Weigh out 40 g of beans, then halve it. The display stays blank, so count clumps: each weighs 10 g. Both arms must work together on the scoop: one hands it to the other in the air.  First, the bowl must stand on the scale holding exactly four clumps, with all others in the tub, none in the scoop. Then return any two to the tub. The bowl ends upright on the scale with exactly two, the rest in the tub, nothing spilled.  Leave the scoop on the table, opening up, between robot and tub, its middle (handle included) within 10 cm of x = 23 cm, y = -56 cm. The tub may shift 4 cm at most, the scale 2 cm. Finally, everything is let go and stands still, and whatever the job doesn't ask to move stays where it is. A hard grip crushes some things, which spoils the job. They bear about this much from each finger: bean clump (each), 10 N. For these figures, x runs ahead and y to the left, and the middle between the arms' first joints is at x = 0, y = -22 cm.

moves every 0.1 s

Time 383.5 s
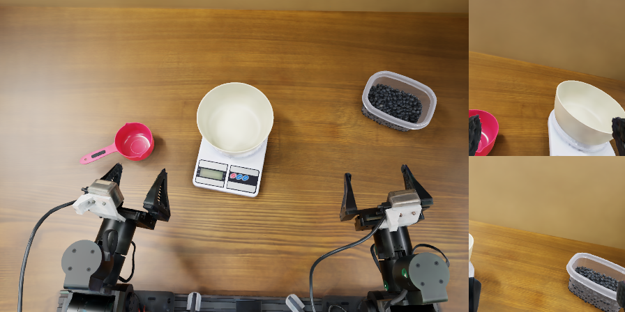C571 R558665296489501599598486511091 L452666298525508597593471479092

L499500500497499498500
L497500501494498496500
L493497501488495491500
L489488502484492486500
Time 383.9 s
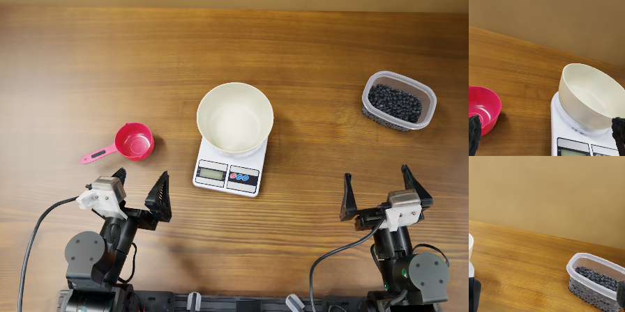C571 R558665296489501599598486511091 L452673298524523594592464485092

L483477503482487481494
L481474505480483478494
L480476507479480477493
L480476509479478477495
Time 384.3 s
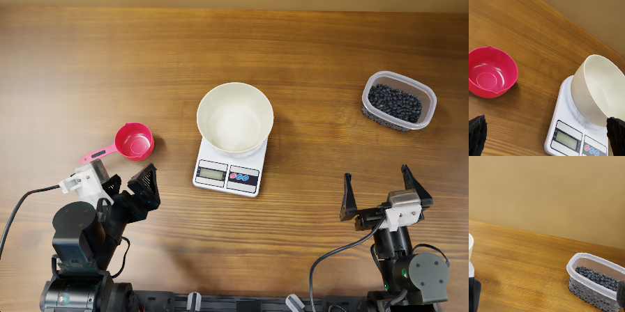C571 R558665296489501599598486511091 L447673298516549586584447515083

L478477510479475478494
L477478512480473479500
L476478515481471480495
L476480516482469481500
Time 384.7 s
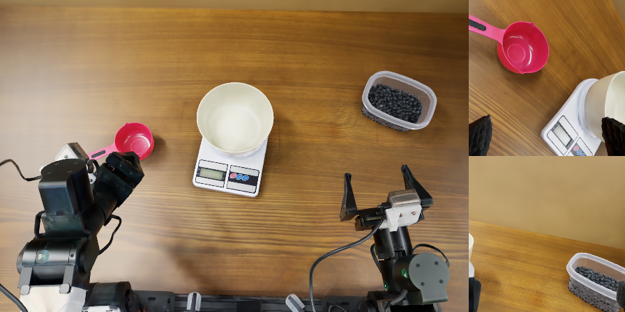C571 R558665296489501599598486511091 L441673300508574567563444554076

L475482518482468483494
L474485519482467485500
L473486522484465487494
L472489524484464489500
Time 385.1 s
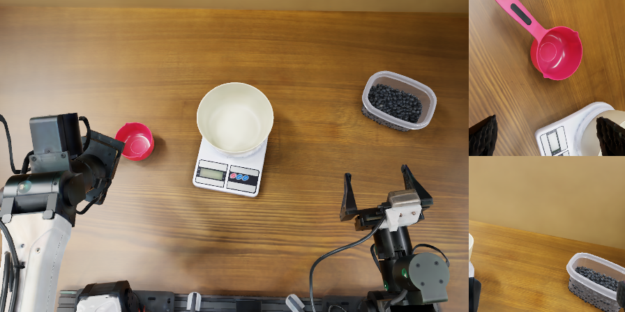C571 R558665296489501599598486511091 L434674304503590543533459585069

L470495524484462491494
L469499525483461492500
L467504525483461495494
L466507527484461497500
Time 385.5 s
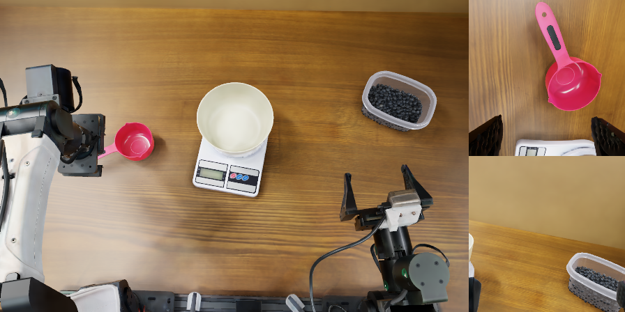C571 R558665296489501599598486511091 L426678310499599517496483598061

L467509525486463499495
L469511522487465501500
L475507517491473502500
L481503514495479503500
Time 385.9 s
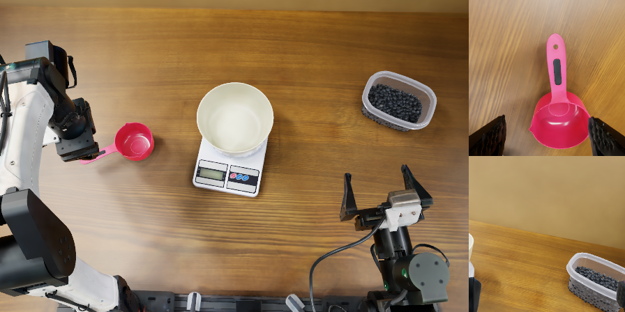C571 R558665296489501599598486511091 L420684315499600497465502594057

L487497510499487504500
L490493509501492504500
L492492507502496503500
L492493507502498503500
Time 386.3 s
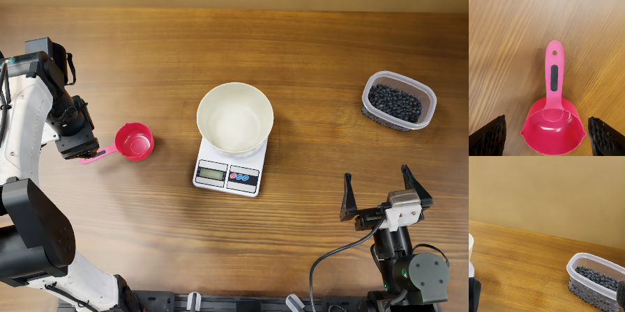C571 R558665296489501599598486511091 L418684315498600495459503591057

L493493506502498503500
L493493506502498503500
L494495505
L496498502
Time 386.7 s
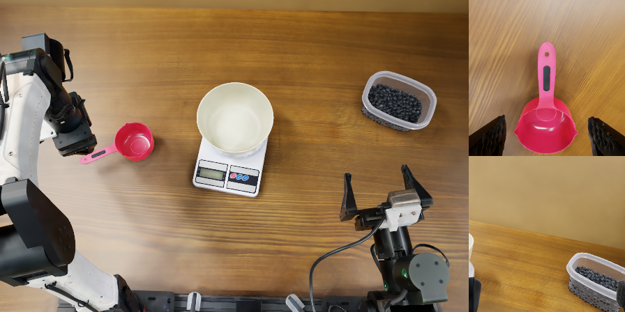C571 R558665296489501599598486511091 L417683317496600497457501590057

L498499501
hold
hold
hold
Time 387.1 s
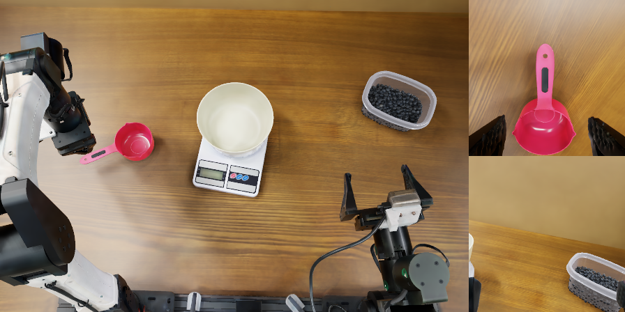C571 R558665296489501599598486511091 L417683317495600497457501590057

hold
L499508501503500498500
L498515502505500497500
L498536500511500494494
L501553495515502491494
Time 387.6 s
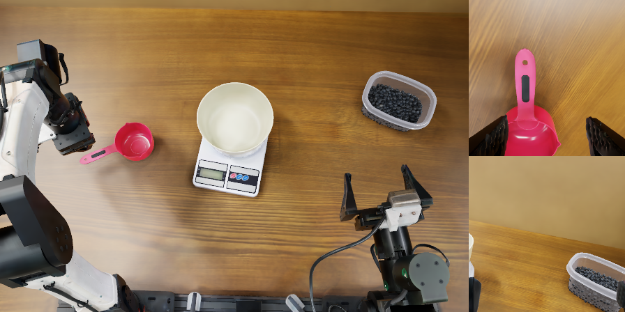C571 R558665296489501599598486511091 L413691320496600507454492588053

L507552487505503490494
L512543483495504489500
L512530490493504492500
L512530490493504493500
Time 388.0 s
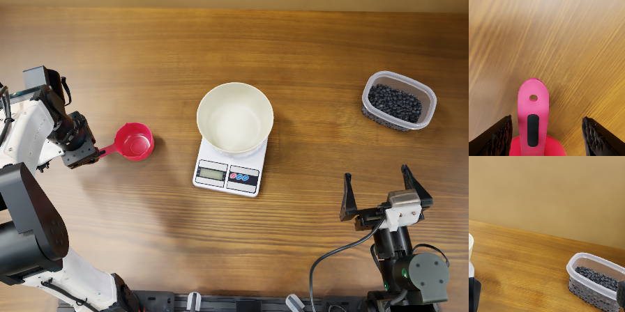C571 R558665296489501599598486511091 L414703317503600504454497589049

L509519492496503495494
L508511493498502496494
L508509494499502496488
L508508494499502497488
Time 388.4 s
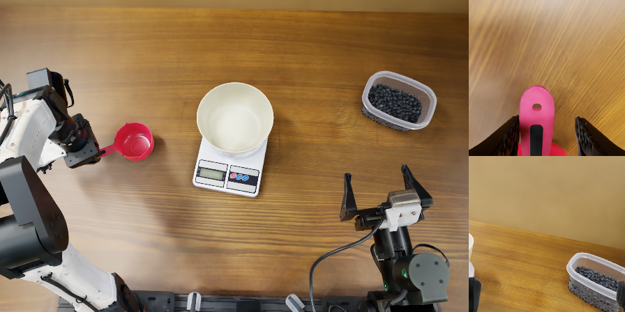C571 R558665296489501599598486511091 L414705317504600503454499589035

L507508494499502497488
L507508494499502497488
L506507495499502497488
L504504497500501498488
